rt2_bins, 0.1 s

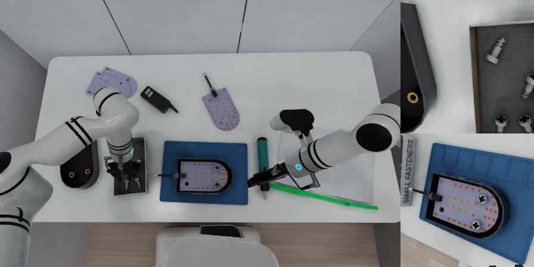R 232 -122 162, -18 46 -87, 24 -84 -49, 22. L 251 251 76, -31 20 -93, 6 -97 -23, 21. Camera 157 -2 852, 28 4 -96, 2 -100 -3

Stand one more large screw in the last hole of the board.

0 128 128 128 128 128 128 166 128 129 123 128 127 127 171
